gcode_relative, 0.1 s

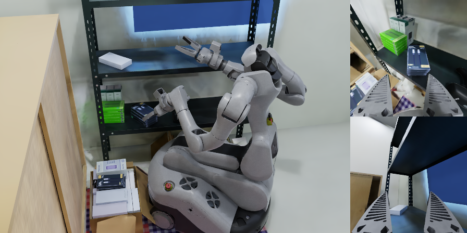R 428 -261 925, 93 5 37, 5 -100 0, 118. L 553 -127 510, 63 -29 -72, -42 -91 0, 111. Camera -219 1467 1710, 30 -77 -56, -93 -37 0

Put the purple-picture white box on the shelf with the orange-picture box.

T1 G91 G1 X0.0 Y0.0 Z0.0 A0.0 B0.0 C0.0 S120.0
T2 G91 G1 X4.0 Y11.0 Z-5.9 A0.0 B0.1 C1.4 S111.7
